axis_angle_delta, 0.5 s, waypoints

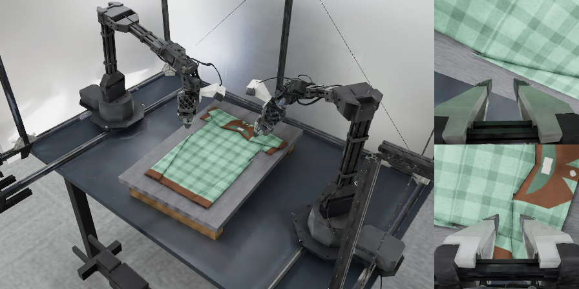R 139 -100 142, -15 47 -87, 96 29 -1, 25. L 11 99 158, -7 1 -100, -81 -58 5, 26. Camera -827 -729 989, 60 50 -62, 64 -77 0

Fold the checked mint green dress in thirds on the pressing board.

right position: 0.0 0.0 0.0; rotation: -0.16 0.39 -0.90 0.1; gripper: 2.5
left position: 7.7 -0.2 -1.1; rotation: -0.51 -0.14 -0.85 35.8; gripper: 2.6
